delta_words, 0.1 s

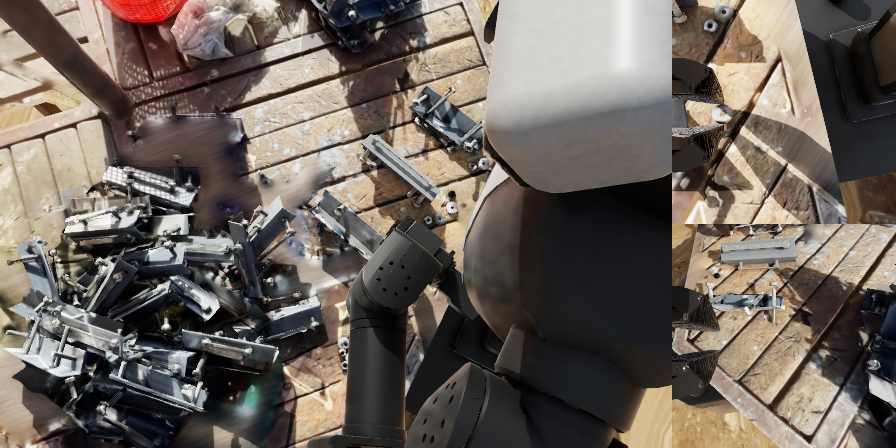R 267 1047 505, -26 87 -43, 54 50 68, 18. L 114 1146 120, 0 100 0, -65 0 -76, 20. Camera 1165, 0 99 17, 100 0 0

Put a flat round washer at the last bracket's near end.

R right 0 tipaway 0 open 1 L down 1 away 2 tipaway 0 open 12
